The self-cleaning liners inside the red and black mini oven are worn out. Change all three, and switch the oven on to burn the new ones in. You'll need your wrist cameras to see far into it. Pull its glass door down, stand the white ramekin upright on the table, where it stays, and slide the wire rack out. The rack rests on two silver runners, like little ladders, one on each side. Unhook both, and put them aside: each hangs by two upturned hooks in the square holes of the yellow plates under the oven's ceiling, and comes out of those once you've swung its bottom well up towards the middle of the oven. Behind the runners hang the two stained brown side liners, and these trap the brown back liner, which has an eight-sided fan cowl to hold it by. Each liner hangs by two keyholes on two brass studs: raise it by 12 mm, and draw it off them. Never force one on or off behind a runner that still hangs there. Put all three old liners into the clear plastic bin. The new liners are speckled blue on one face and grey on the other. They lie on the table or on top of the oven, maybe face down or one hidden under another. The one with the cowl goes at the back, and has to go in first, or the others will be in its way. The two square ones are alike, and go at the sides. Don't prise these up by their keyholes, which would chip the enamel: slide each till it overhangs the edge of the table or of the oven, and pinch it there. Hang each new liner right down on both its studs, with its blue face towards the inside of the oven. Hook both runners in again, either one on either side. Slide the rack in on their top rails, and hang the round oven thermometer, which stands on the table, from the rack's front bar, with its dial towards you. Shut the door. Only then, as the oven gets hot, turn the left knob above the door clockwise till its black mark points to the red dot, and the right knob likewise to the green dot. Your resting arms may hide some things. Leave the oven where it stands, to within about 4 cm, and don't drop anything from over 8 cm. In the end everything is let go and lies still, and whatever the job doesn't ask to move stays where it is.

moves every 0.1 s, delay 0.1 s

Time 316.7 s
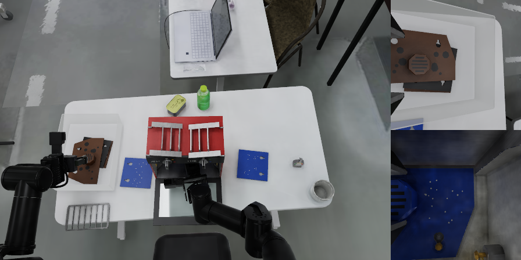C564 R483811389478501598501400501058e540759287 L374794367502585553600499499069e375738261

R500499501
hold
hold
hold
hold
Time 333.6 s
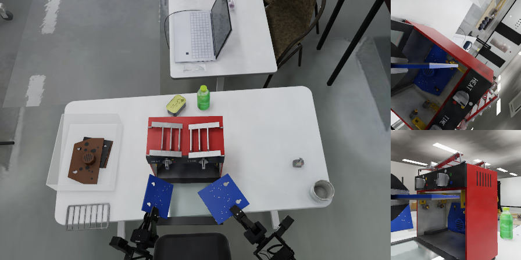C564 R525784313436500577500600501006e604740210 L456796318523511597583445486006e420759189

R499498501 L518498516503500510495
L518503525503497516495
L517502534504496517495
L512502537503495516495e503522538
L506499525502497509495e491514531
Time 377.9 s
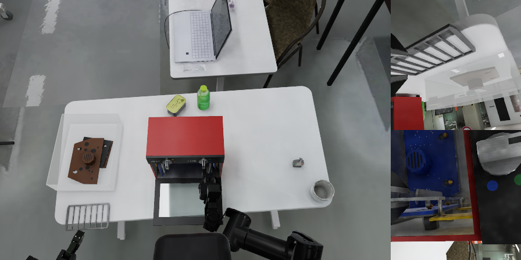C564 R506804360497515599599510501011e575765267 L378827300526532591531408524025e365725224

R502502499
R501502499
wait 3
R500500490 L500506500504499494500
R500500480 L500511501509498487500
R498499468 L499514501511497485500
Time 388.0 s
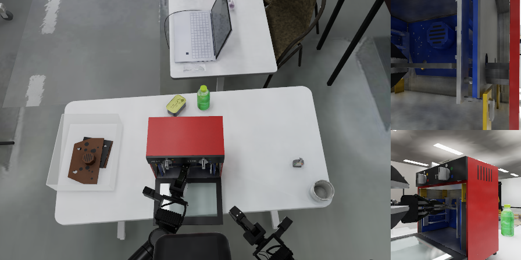C564 R525788313435499576500600501023e617730246 L484797363531499595499400499005e420775242

L501504507
L501503506
L500502504501500500516
L500501502501500500516
L500502500499500500512
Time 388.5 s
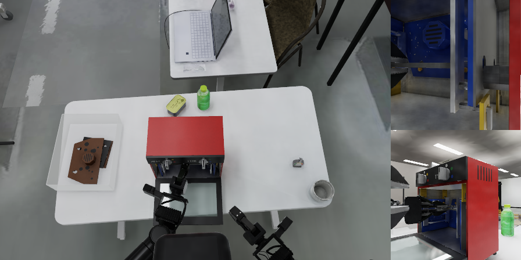C564 R525788313435499576500600501023e617730246 L484797365532498595499400498012e421775244

L500503499
L500503499
L500503499
L500503499
L500503499
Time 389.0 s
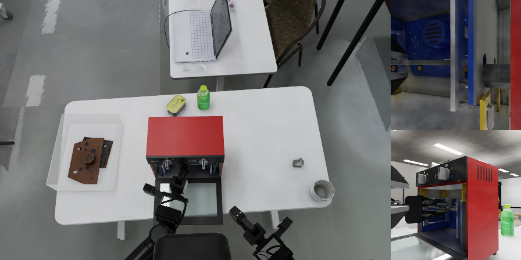C564 R525788313435499576500600501023e617730246 L484797365532498595499400498019e421775244

hold
hold
hold
hold
R508502503501503494532 L495500486
R516503506501506488532 L490500472
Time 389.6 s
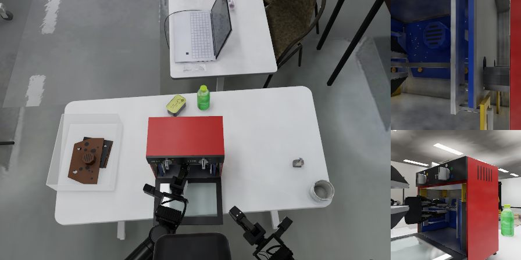C564 R526788314437500578503600502032e618729246 L483797364531498595499400498019e419774242

R512504502500504491523 L491502476
R510504500500503493507 L489500476500501500500
R512505501500504492500 L484496472501502500500
R514505501500504491500 L480498467501503501500
R513505501500504491500 L477496470500505500500
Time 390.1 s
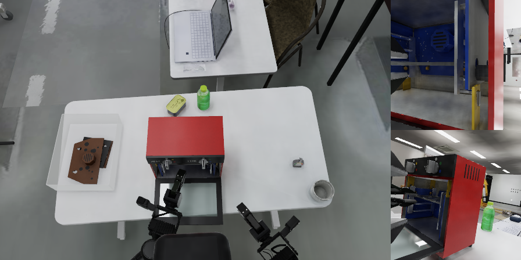C564 R532789317443507582518598504055e618728245 L478797351533498594499400499019e411772233

R513504502500504491500 L474494473500507500500
R512504501500504491500 L471493475500507501500
R509504500500503493500 L480495482500505501500
R509504500499503494500 L481494482500506500500
R511504502500504492500 L477492478501507500500
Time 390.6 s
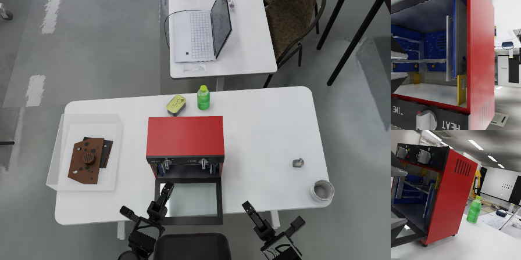C564 R539791319451514586534594503055e619727244 L467795338544499590498400499019e393762225

R513504502500504491500 L471493476501507501500
R509505500500503494500 L481496482500505501500
R508504500500503494500 L481496482500506501500
R511505501500503492500 L478493477500507500500
R512505502500504491500 L472493475500508501500e471462496
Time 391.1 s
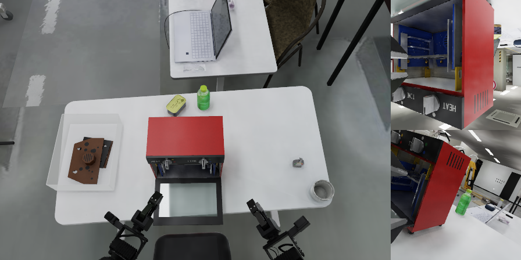C564 R544791321459519589546588503055e619727244 L455792327553498585499400499019e379748222

R509505501500503494500 L482495481500506501500e482473496
R508504501500503494500 L481496482500505501500
R511504502500504492500 L478494477500507500500
R512505502500504492500 L474494475499508501500
R508504501500502494500 L482496481499506501500
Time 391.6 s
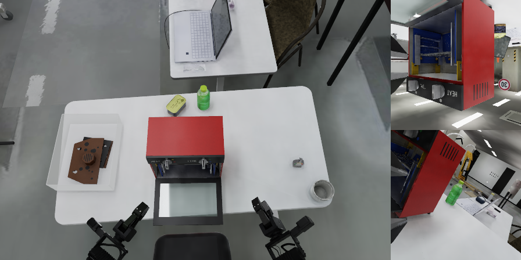C564 R550793323468522592559581500055e618728244 L444789316563499578499400499019e369733222

R513504503500504491500 L494499491
R520505506501507486500 L500500497
R524507508501508483500
R526508509501508483500
R526508512501507484500
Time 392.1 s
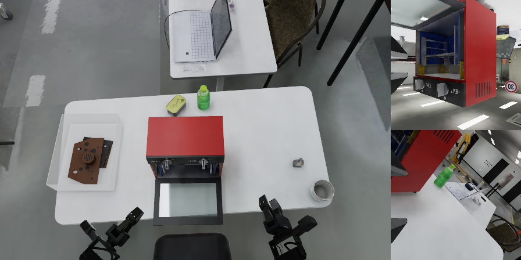C564 R561795326485527595576564494055e618730245 L442789314565500576500400500019e366726225

R526508514501506484500
R524508515500505485500
R524509516500505486500
R522510517500504488500
R522511518499503489500
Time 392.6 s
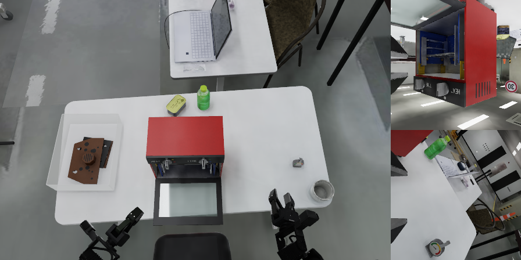C564 R572799333500527596589545487055e617731246 L442788314565500576500400500019e366726225

R522512521498502489500
R524513524497502489500
R516509517498501493500
R516509517499501494500e497506501
R520514520497501492500e496508502
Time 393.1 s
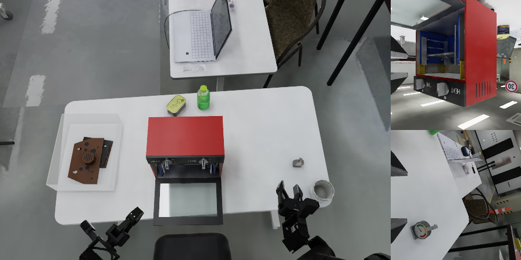C564 R583805343508530595595527484055e616733249 L442788314565499576500400500019e366726225

R521515518497502492500
R520515518497502491500
R520515521497501491500
R519511521498501492500
R511506513499501496500
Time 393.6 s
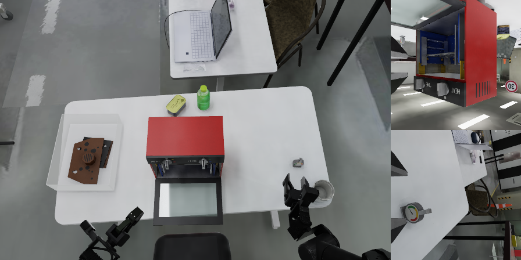C564 R594812353515533593597511480055e614736252 L442788314565499576500400500019e366726225

R508505510499501497500
R509507510499501496500
R510507511499501496500
R506506509499500497500
R505504507499500497500
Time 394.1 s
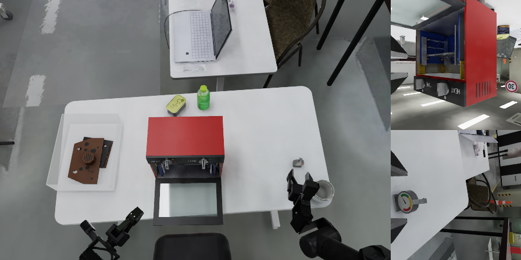C564 R598815358518533592598505479055e612738254 L442788314565499576500400500019e366726225

R504504506
R504503506500500498500
R504504505499500498500
R503504505499500498500
R502503504
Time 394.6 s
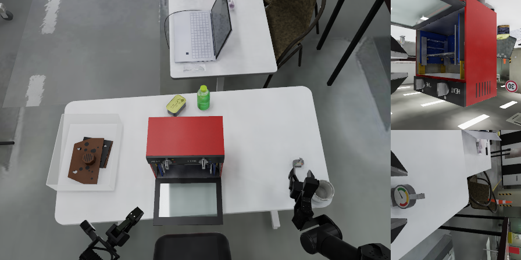C564 R601817360520534592598500479055e611739255 L442788314565499576500400500019e366726225

R500502503
hold
hold
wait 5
R502509510500498499500
R504518521500496499500
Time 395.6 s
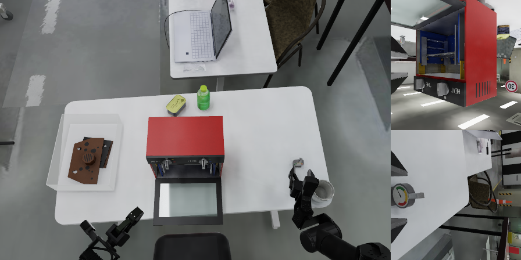C564 R601818362519534592598500480055e610741256 L442788314565499576500400500019e366726225

R504521524500496500500
R504519523500497501500
R503515518
R502511514
R501510511
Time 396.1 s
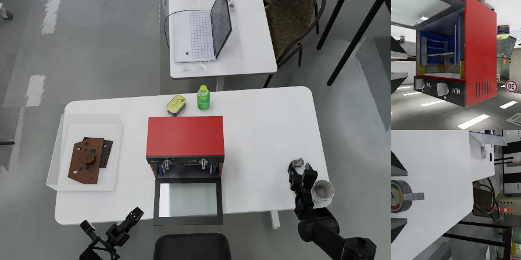C564 R603827371514534593599500485055e602748262 L442788314565499576500400500019e366726225

R501510510
R500506506500500500460
R500502503500500500460
R501500501500500500460
R500500500500500500460
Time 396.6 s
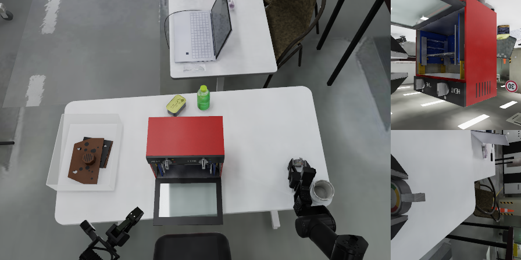C564 R603830375514534593599500485046e599751264 L442788314565499576500400500019e366726225

R500500500500500500460
R497486493
R494471487
R485467474
R477470463
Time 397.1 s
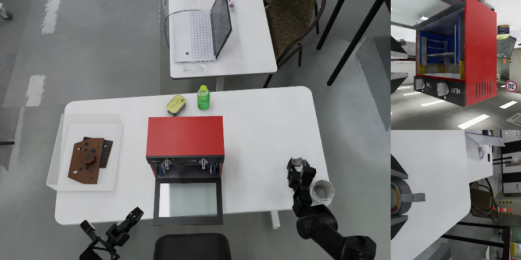C564 R600820371515533593599500484047e605745261 L442788314565499576500400500019e366726225

R472478464
R477483470
R478484474
R486490483
R482494487500498500490e503498491
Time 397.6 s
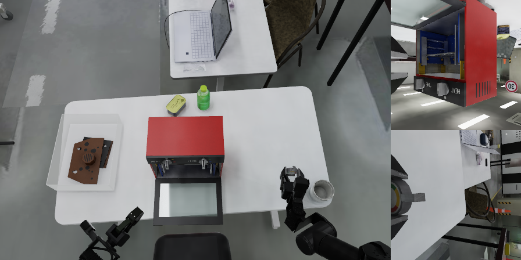C564 R588811357514534593599500486047e613737255 L442788314565499576500400500019e366726225

R474493486e501500492
R468494483499498500490
R464496487499496501490
R464499491499496500490
R463500492499497500490
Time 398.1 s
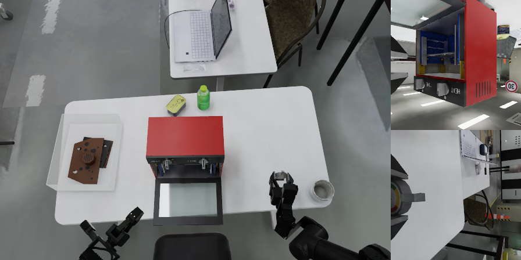C564 R575807352510533594599499489047e613737253 L442788314565499576500400500019e366726225

R472499495
R472498497500497501490
R468499496500496500490
R461498495500496501490
R472499496
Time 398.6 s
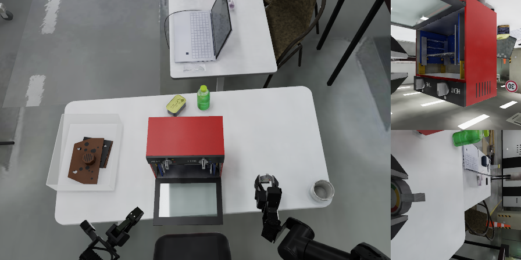C564 R558807349505534594600499495047e610741254 L442788314565499576500400500019e366726225

R472499496500497501490e492512498
R468499495500497500490
R461499493500497501490
R472500495
R472499496500497501490
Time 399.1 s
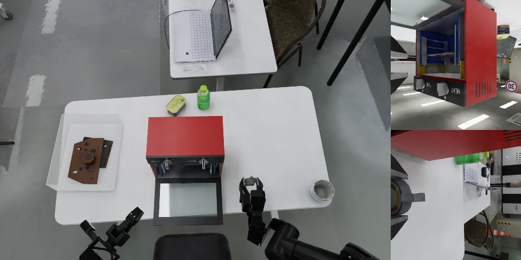C564 R545806347501533594600499499047e606747255 L442788314565499576500400500019e366726225

R468498496500496500490
R460498494500496500490
R472498496
R471498496500497501490
R467498496500496501490
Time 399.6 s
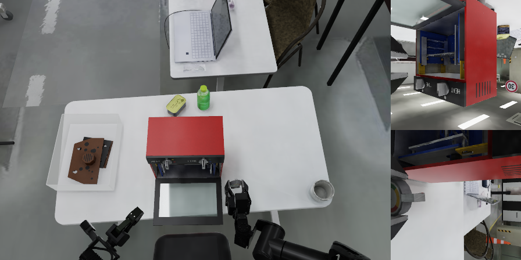C564 R529806344496534594600499505047e600752257 L442788314565499576500400500019e366726225

R460497494500496501490
R472497496
R471498496500497501490e485513499
R467498496500497500490e482514499
R461499493500497501490
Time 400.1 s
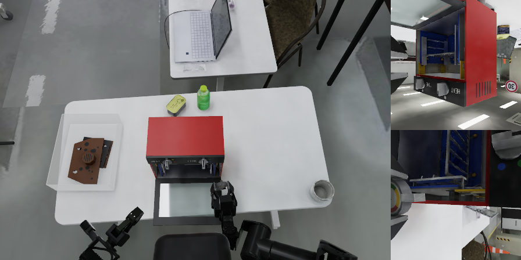C564 R513804342490533594599499511047e593758258 L442788314565499576500400500019e366726225

R472499495
R472500496499497500490
R468498498500497500490
R461497497500497501490
R475498497
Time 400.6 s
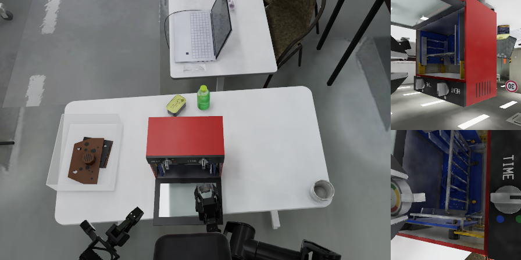C564 R500804340487534593599499515047e585763260 L442788314565499576500400500019e366726225

R481499509500503500490
R483502518501507500490
R483499516501505501490
R492499514500505501490
R499501516500507500490
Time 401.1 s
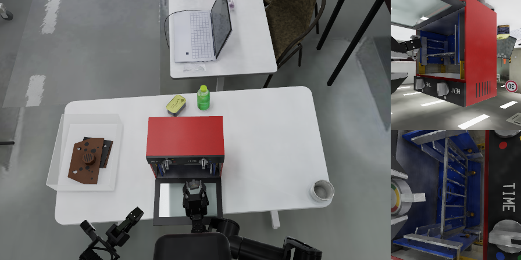C564 R491805345493534594600499508047e573768263 L442788314565499576500400500019e366726225

R500501516500506500490e482506500
R499501512500505501490e485505499
R500502508500504501490
R500503506500504500490
R501501507500504500490
